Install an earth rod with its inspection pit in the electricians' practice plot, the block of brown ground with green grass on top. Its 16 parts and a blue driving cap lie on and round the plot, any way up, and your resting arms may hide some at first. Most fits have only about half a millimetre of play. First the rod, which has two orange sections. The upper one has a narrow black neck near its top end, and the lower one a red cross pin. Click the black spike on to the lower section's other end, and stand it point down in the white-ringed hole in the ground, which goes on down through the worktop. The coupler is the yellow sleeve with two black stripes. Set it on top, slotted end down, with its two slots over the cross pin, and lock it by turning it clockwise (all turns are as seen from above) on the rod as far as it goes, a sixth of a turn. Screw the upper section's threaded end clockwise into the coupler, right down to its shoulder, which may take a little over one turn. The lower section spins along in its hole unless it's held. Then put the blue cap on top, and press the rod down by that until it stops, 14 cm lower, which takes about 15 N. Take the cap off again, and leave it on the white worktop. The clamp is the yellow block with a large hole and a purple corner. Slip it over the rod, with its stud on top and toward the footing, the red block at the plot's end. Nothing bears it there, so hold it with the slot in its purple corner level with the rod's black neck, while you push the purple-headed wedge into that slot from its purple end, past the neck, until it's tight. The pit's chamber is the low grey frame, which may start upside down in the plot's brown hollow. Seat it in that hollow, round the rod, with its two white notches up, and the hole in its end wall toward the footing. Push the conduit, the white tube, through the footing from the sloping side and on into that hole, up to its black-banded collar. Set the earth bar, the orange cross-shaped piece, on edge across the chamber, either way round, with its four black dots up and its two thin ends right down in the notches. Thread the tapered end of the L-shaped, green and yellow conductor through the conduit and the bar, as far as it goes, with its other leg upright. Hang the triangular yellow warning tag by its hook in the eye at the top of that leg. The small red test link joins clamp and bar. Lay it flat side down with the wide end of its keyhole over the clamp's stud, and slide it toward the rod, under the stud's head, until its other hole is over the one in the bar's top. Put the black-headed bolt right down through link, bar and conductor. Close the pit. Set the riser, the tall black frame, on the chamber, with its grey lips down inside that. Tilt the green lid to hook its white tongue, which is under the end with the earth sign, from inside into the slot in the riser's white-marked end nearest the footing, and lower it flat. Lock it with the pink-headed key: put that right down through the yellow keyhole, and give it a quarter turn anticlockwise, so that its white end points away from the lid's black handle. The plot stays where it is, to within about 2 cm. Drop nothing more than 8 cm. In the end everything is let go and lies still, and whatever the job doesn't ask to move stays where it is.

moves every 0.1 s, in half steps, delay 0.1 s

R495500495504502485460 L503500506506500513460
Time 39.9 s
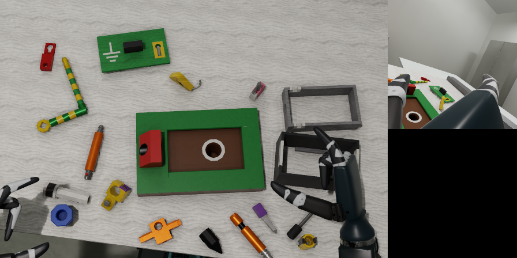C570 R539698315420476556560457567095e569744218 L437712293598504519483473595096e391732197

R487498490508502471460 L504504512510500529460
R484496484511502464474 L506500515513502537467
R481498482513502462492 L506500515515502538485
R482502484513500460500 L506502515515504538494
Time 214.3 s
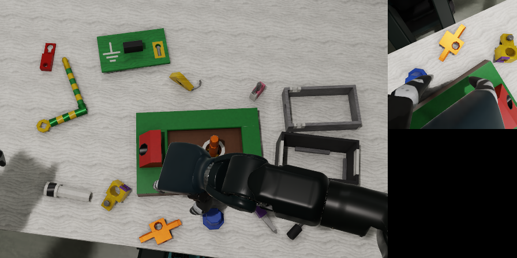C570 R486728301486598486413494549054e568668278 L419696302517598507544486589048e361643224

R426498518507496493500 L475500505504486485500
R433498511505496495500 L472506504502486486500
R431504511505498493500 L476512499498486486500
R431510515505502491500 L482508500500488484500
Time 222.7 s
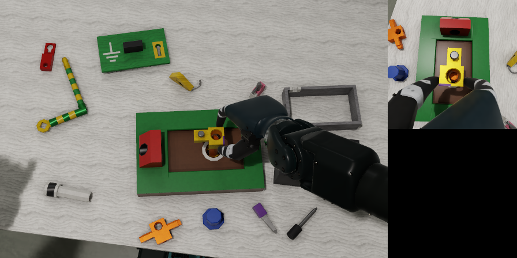C570 R507720329450587497490497599032e572646274 L413697303529595513529478593049e361642219

hold
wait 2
R500504500498500502490
R498508500
R500512498
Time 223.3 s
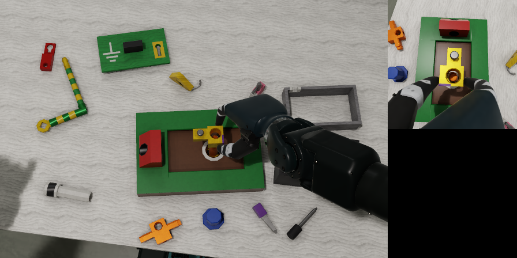C570 R507719330450586498489497599032e571646274 L413697303529595513529478593049e361642219

R499514496e482488502
R500514498e478484503
R500512500
R496506501
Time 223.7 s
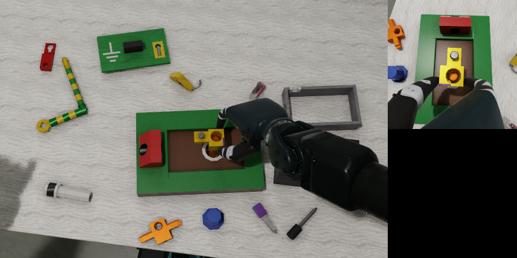C570 R507722329449586497490498599032e569645274 L413697303529595513529478593049e361642219

R498512500
R500516498e482494504
R502518498e480492505
R498518498
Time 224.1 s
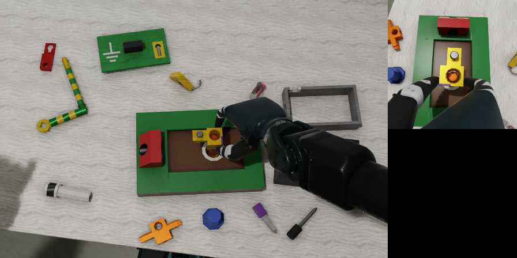C570 R507724330449586497490497599032e568644275 L413697303529595513529478593049e361642219

R496512499
R498512500
R502516500
R502516500
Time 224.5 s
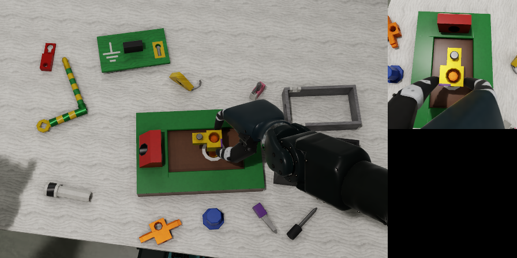C570 R506726330449586497490497599032e566645276 L413697303529595513529478593049e361642219

R500518498e484502504
R500520498e482502504
R500516498
R498512500
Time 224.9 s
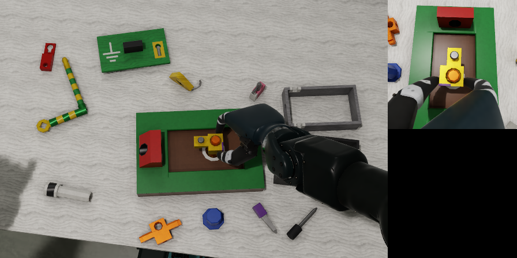C570 R507729329449586497490498599032e564646276 L413697303529595513529478593049e361642219

R500516500
R500516498
R500518498
R502520498
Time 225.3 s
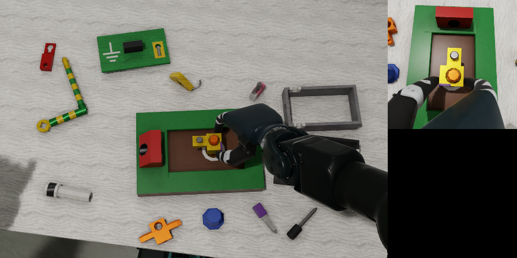C570 R506731330449586497490497599032e563647277 L413697303529595513529478593049e361642219

R502518498
R500518498
R500520498
R500518498
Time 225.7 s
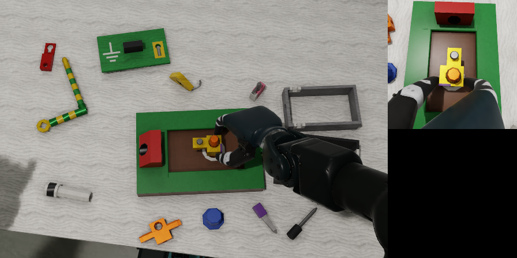C570 R506733330449586497490497599032e563649277 L413697303529595513529478593049e361642219

R502518498
R502518498
R502518498
R500516498
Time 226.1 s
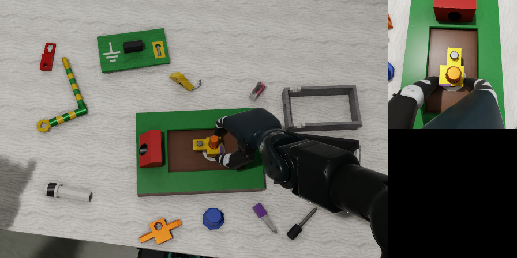C570 R506736329449586497490497599032e563651278 L413697303529595513529478593049e361642219

R500514498
R502514498498498500490
R501512496
R503514494
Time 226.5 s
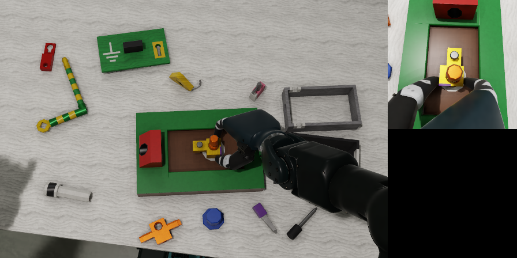C570 R506738330449586497490497599032e563652278 L413697303529595513529478593049e361642219

R505514493496500497490
R503512494
R501510496
R501508494
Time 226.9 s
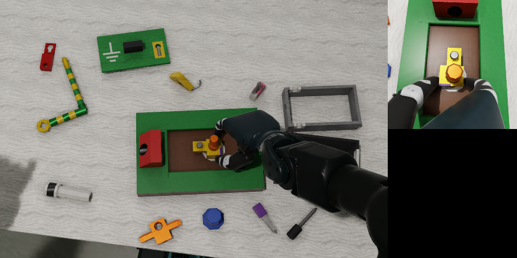C570 R506738330449586497490498599032e563653278 L413697303529595513529478593049e361642219

R500500500500500500490
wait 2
R504504497
R504504497500500498527
R502502498500500500527
R502502500498500500519
R502502500498500500506
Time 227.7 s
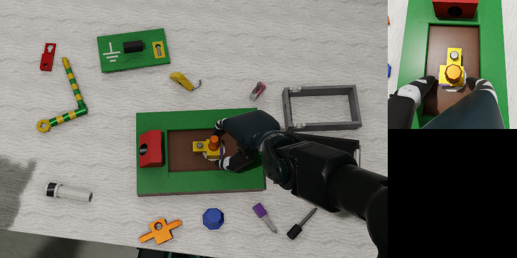C570 R506738330449586497490498599045e563653278 L413697303529595513529478593049e361642219

R502502500500500500505
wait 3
R504480499
R510462501
R512440500
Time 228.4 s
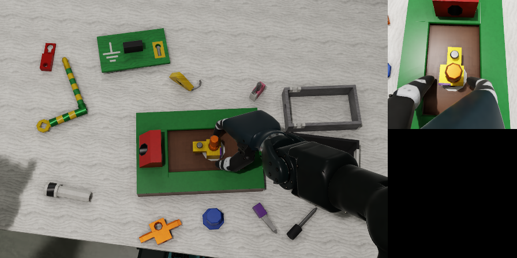C570 R507738329449586496490498599047e563652278 L413697303529595513529478593049e361642219

R513422506504500501500
R509404505512496502500
R508392501521490503500
R509408495526482500500
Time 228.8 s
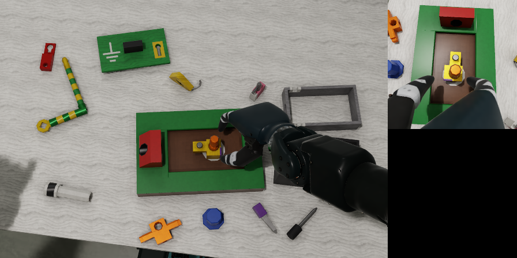C570 R509725328449586498487495599047e566643275 L413697303529595513529478593049e361642219

R511428492530476496500
R510454487527474492500
R512468484527472492500
R512476484525472493500e532492482
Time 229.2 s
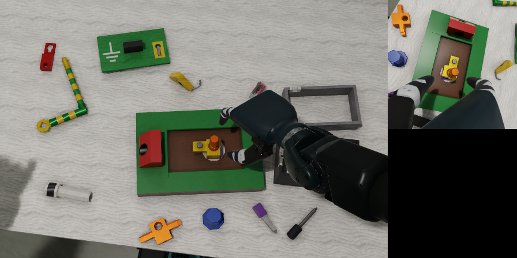C570 R509713326452588506469477592047e571635270 L413697303529595513529478593049e361642219

R514480482523472493500e536498483
R514482482524472495500
R516484482522472495500
R515488480519470493500
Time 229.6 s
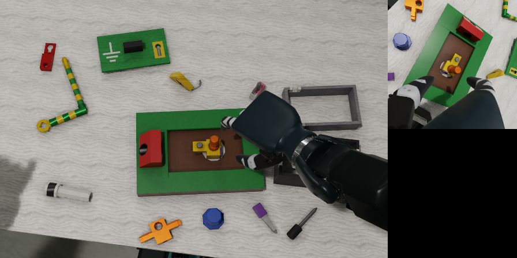C570 R511710322456589511448465578047e576634267 L413697303529595513529478593049e361642219

R516488482521470493500
R514488482521470493500e534506483
R513490480519470493500e536510485
R516492482517470494500
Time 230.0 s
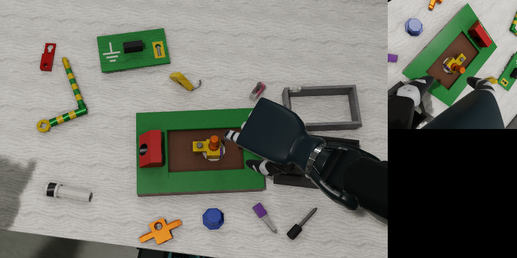C570 R513709318459590515430458557047e580633265 L413697303529595513529478593049e361642219

R520500481515470492500
R516498482515468490500
R514496486515468490500
R512496486513468488500e509502495
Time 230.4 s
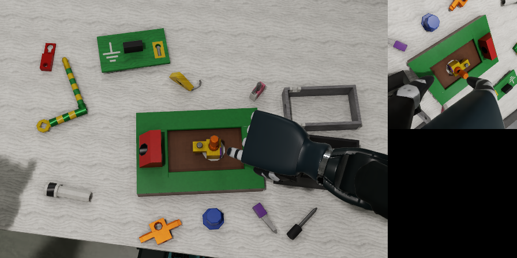C570 R516709312462591515415459534047e583634263 L413697303529595513529478593049e361642219

R513496488512468486500e506500497
R513498488512468486500
R510500487510468487500
R508502487508468485500
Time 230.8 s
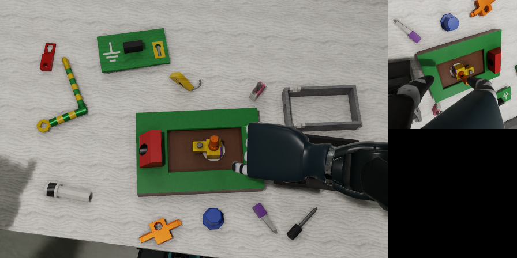C570 R519710309467593515406466509047e583634263 L413697303529595513529478593049e361642219

R509500489508466483500
R504502487506466481500e459476510
R502502488506466481500e453472512
R502502486505464479500
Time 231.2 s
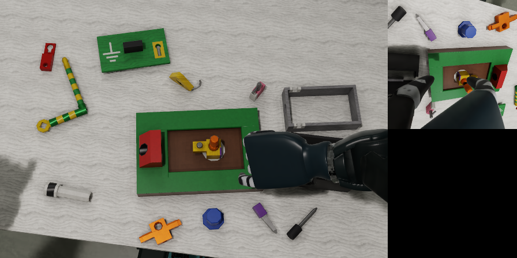C570 R523712305475596513404477486047e580631264 L413697303529595513529478593049e361642219

R500502486503466479500
R500504488501466480500
R502506488501466478500
R500506488501466476500
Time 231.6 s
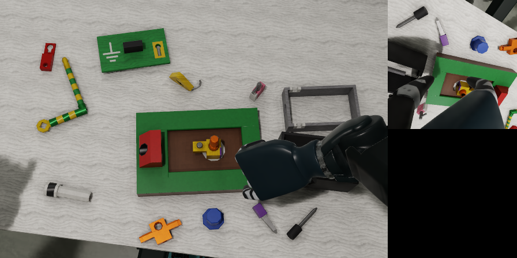C570 R525714302486599510408491462047e571628266 L413697303529595513529478593049e361642219

R498508488499466476500
R500516488497466474500
R500522486495466475500
R500544486491470477500
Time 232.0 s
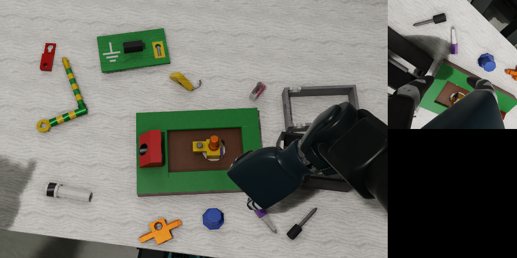C570 R527717300500600508418505442047e560627269 L413697303529595513529478593049e361642219

R498564488487476482500
R499574490488488487500
R498574488489496493500
R499562492492498497500
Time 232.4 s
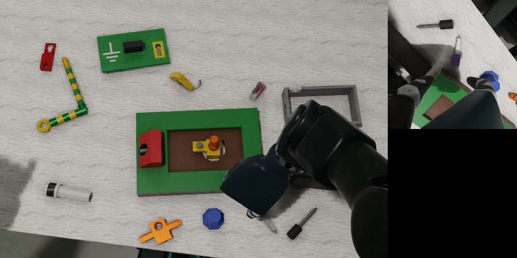C570 R527726298510599503428509432047e552633274 L413697303529595513529478593049e361642219

R502550498494500497500
R502532498
R500526498
R500522500
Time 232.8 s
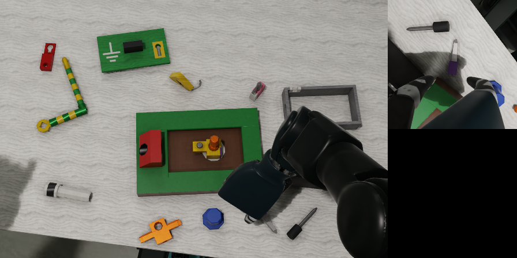C570 R528734297511599499428507431047e550640277 L413697303529595513529478593049e361642219

R500522502
R500520500
R502520502
R502518502
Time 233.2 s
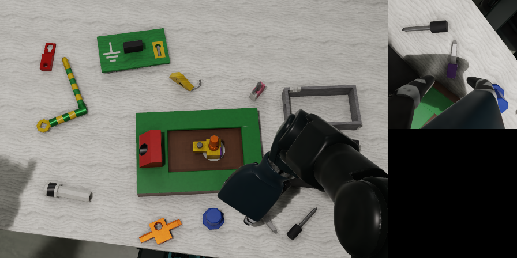C570 R528737297511599498428507431047e550643278 L413697303529595513529478593049e361642219

R500518502
R500514502e510516503
R500510502e510512503
R500504500
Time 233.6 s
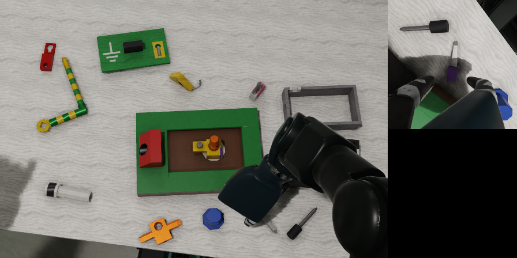C570 R528740297512599499428508431047e551645279 L413697303529595513529478593049e361642219

R506502503
R506500503
R504500503
hold
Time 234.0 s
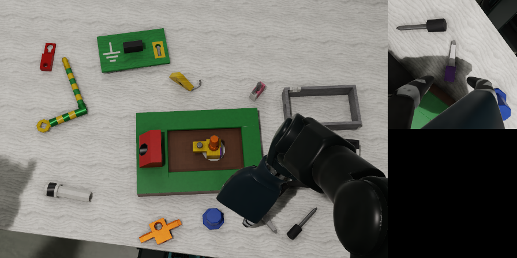C570 R527741297512599499428507431047e551646279 L413697303529595513529478593049e361642219

hold
hold
hold
R500510502500498500485
R501516504500498500485
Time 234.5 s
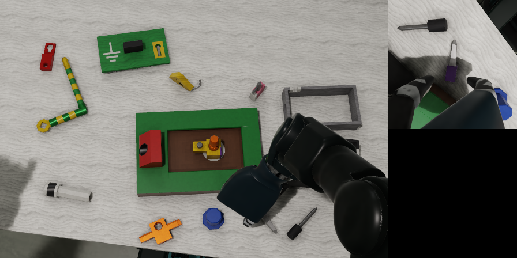C570 R528741298512599499428508431047e551646279 L413697303529595513529478593049e361642219

R498516500498498500494
R496514497
R496516497
R496516497
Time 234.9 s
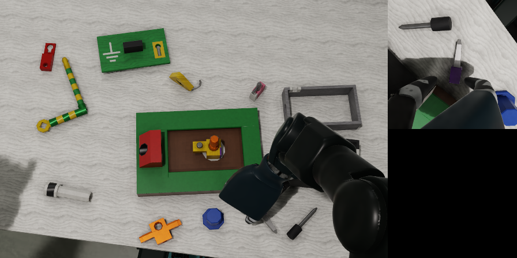C570 R529743299513599499428509431039e552648279 L413697303529595513529478593049e361642219

R496516497
R496514497
R496512497e508514503
R496508499e508510501
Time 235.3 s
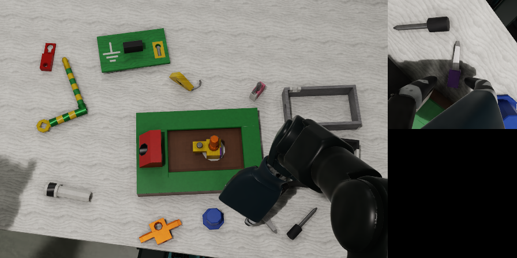C570 R529746298513599499428508431039e552650280 L413697303529595513529478593049e361642219

R494504499
hold
hold
R497500496
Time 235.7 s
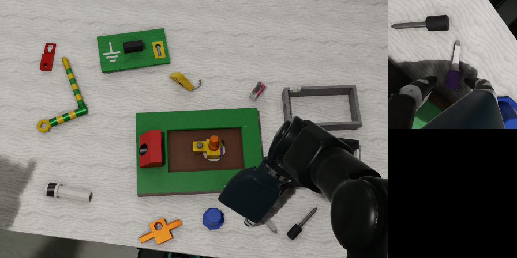C570 R529747298512599499429508430039e552651280 L413697303529595513529478593049e361642219

R497502496
hold
hold
hold
hold
R500502500
R500504500
R500504500
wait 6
R500504500500500502465
R500506500500500502465
R498502500500500500490
R498502500500498500490
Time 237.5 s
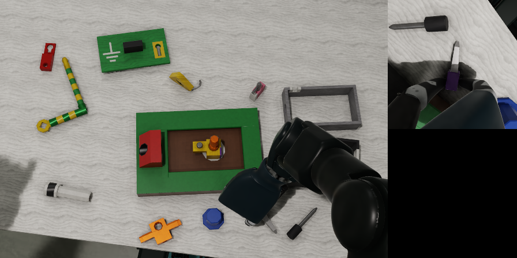C570 R529747298512599498428508431015e552651280 L413697303529595513529478593049e361642219

R498502500500498500490
hold
R500482500 L523498507498498486511
R502462500 L544496514496498472511
R503444504502504502490 L559500518493498465507
R499432508507506505490 L565506519491498463500
R502430514512516511490 L569510519487498463500
